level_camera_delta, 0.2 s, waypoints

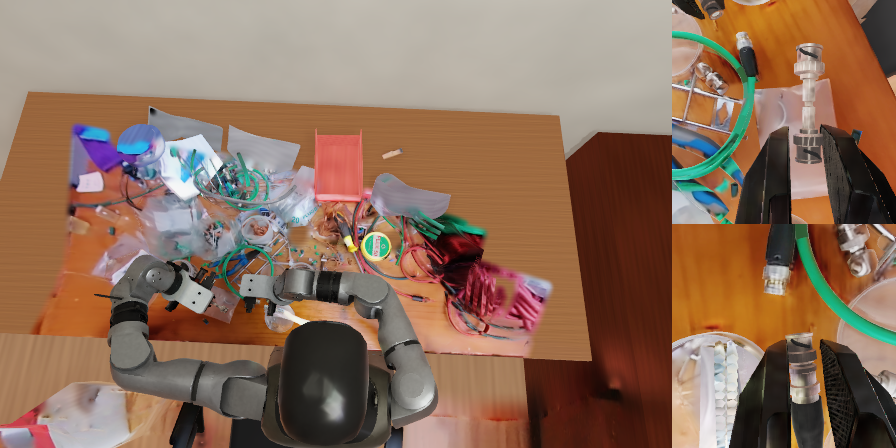R -142 1024 153, -37 93 2, 10 2 99, 14. L -267 956 132, 45 88 -18, -47 5 -88, 14. Camera 1051, 1 95 31, 100 -1 0

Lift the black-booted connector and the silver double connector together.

R499506504501500501486 L500500500500500500486
